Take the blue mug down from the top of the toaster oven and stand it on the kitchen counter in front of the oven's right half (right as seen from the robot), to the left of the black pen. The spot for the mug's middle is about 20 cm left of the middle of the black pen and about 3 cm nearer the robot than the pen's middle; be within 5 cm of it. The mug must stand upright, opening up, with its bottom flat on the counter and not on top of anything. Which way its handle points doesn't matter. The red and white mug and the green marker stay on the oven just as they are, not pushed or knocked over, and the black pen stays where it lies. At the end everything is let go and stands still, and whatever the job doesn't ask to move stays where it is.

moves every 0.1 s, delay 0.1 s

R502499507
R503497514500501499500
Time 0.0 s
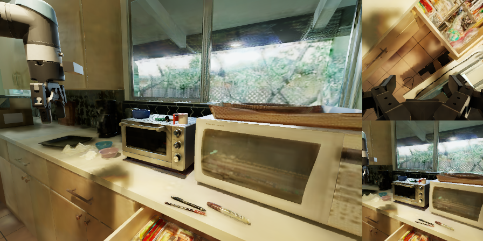C510 R411522365502600503532502405085

R507494530501502497494
R510492543501503496494
R515488561502504494488
R518485576502505493488
R521483588502506492486
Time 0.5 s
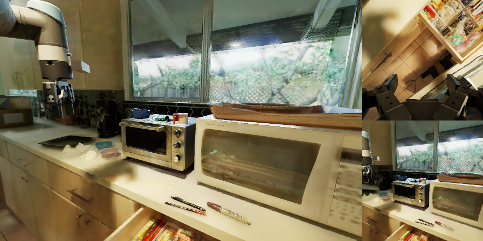C510 R414520377506600504529502404079

R523482597503507491487
R524482602503507491486
R524483605503507490486
R524485607503507490486
R524486608503507490487
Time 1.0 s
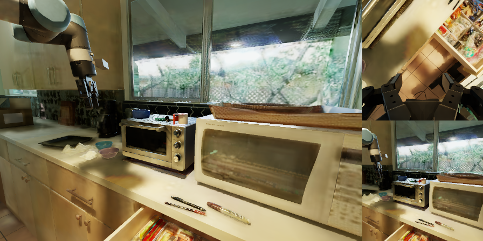C510 R422514407516599506523503403060

R525489608503507490486
R525491608503507490487
R525494608503507490487
R525496608503507490487
R524499604502507491493
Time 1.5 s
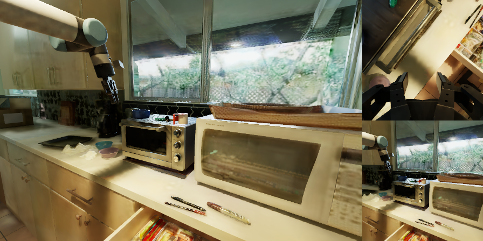C510 R430510439526596508516504401046

R523501600502507492494
R520503588501505494500
R517504577501503496500
R513505560
R510505546
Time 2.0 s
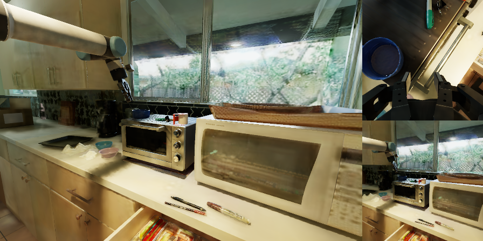C510 R436510467534594509511505401040

R506505530
R503505518
R501504509
R500504504
R500503502
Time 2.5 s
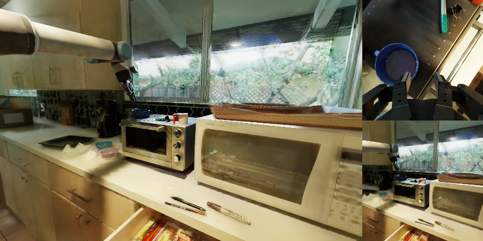C510 R438510474534594509511505401040

R500503501
R500503500
R500502500
hold
hold
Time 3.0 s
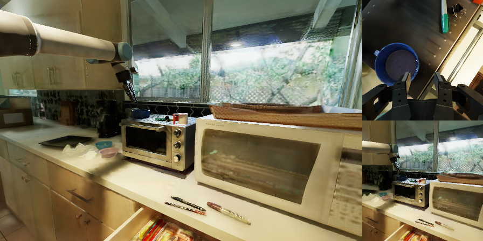C510 R438511474534594508511505401040

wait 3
R502507503
R504514506
R508529510
R512542513
R515548512
R517550510
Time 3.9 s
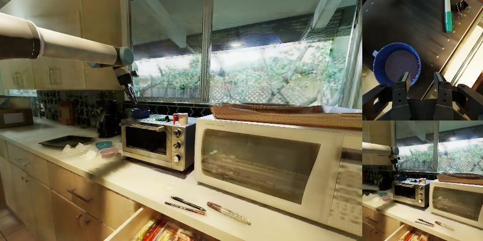C510 R440518477534594508511505401040

R515544507
R513537504
R509525502
R506516501
R503509500
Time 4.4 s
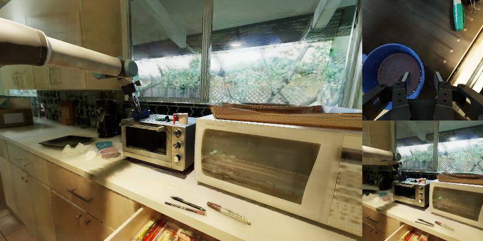C510 R443528478534594508511505401040

R502505500
R501503500500500500460
R501502500500500500460
R501502499500500500460
hold
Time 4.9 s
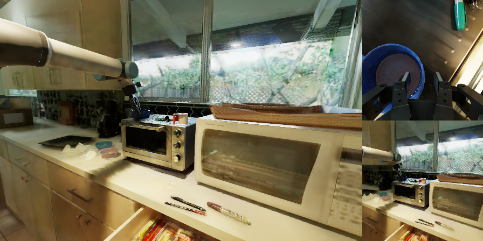C510 R444529479534594508511505401026

R501501499500500500474
R500500500500500500489
R500499500500500500494
R500499499499500501494
R499493499499500500494
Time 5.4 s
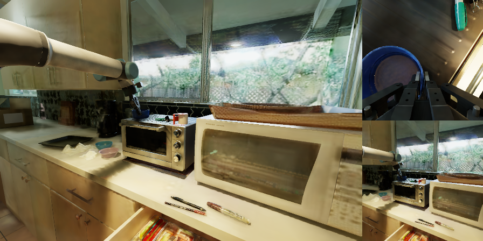C510 R444530479534594509511505401006

R499486498
R498473494
R498462490
R500459470
R503459452
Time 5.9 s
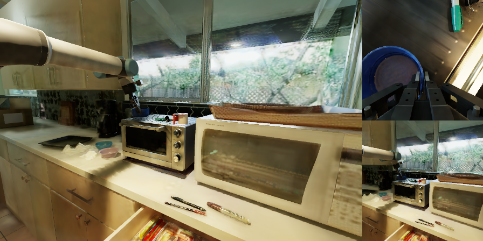C510 R443525477534594507511504401006

R507468431
R509478416
R511486406
R512492400
R512495397
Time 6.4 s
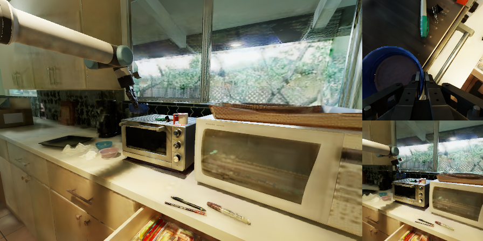C510 R446518454534594507511503401006

R512496396
R512497396
R513497396
R514502397
R516507398
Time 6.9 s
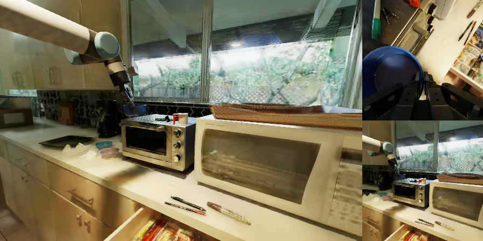C510 R451518423534594507511504401006

R521523407
R525538416
R530556435
R532569450
R532572465
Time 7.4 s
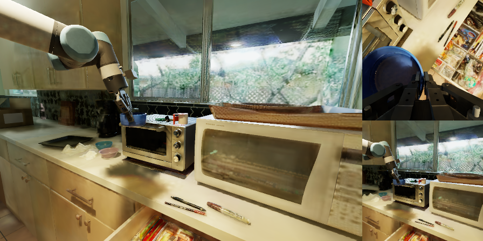C510 R458530397534594507511504401006

R531572476
R527565483
R524558488
R519545491
R515535494
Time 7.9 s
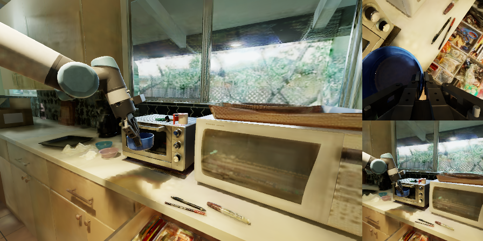C510 R467550391534594508511504401006

R510523496
R506513498
R503507499
R502502500
hold
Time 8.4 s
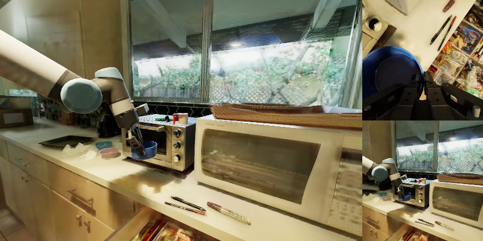C510 R469556390534594508511504401006

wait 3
R500507500
R500516501
R500533501
R500547501
R500557501
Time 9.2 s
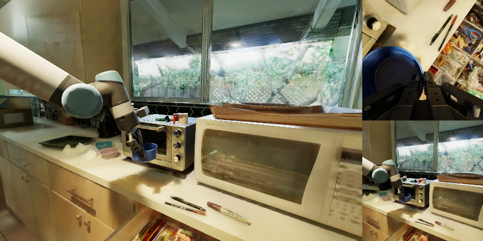C510 R469561390534594508511504401006

R499562502
R499561502
R499559501
R498553501
R498548500
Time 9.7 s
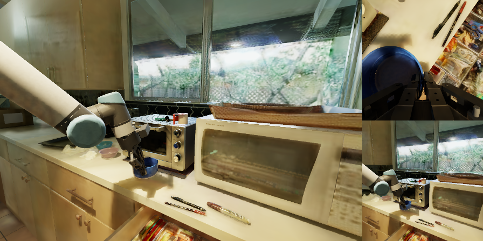C510 R470579391534594508511504401006

R498541500
R499535500
R499528500
R499522500
R499515500
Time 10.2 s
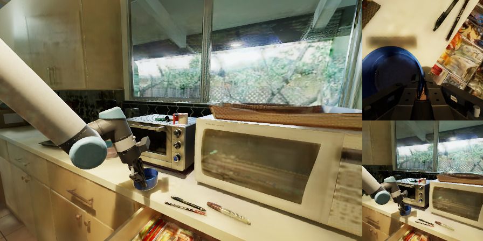C510 R470589391534594508511504401006

R499509500
R499505500
R499503500
R499502500
hold
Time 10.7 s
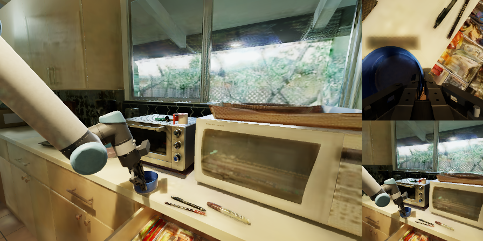C510 R470592391534594508511504401006

R499500500500500501534
R499499500500500501534
R498498500500500501534
R498497500500500500534
R497490500500500500522
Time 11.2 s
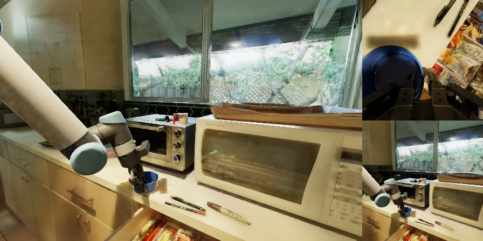C510 R469592391533594508511504401033

R496484499501500500507
R492473498
R488463497
R484450495
R480440494
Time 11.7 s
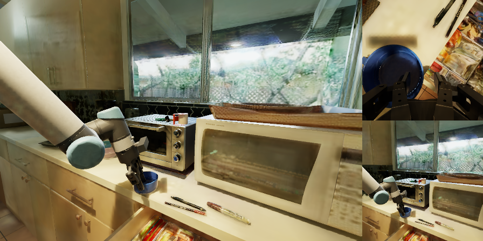C510 R467586390533594508511505401040

R480438493
R481440493
R484449494
R488458495
R493471497
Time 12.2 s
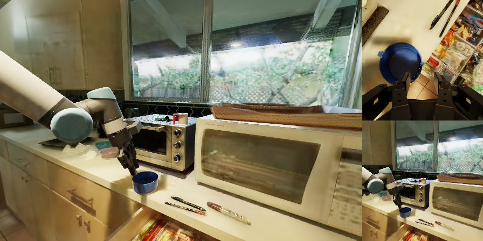C510 R461569388533594508511505401040

R496481498
R499488500
R500492500
R501494501
R501495501
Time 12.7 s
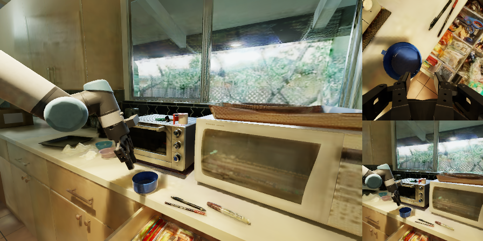C510 R460566387533594508511505401040

R501496501
R501497500
hold
hold
hold
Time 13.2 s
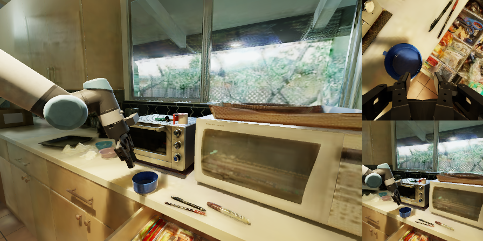C510 R460564388534594509511505401040

hold
hold
hold
hold
hold
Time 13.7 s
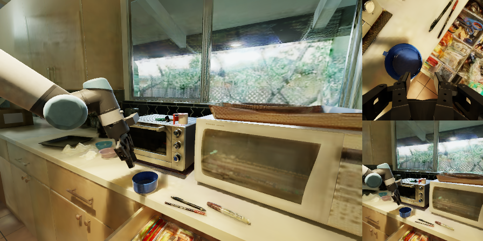C510 R460564388534594509511505401040

hold
hold
hold
hold
hold
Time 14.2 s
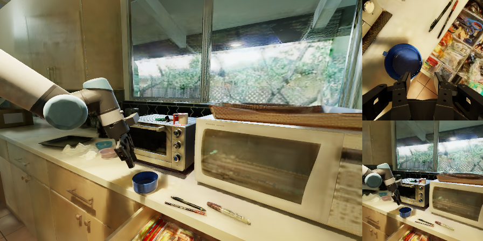C510 R460564388534594509511505401040

hold
hold
hold
hold
hold
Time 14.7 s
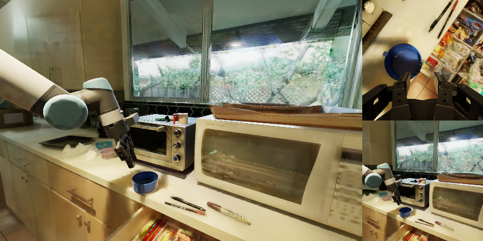C510 R460564388534594509511505401040

done
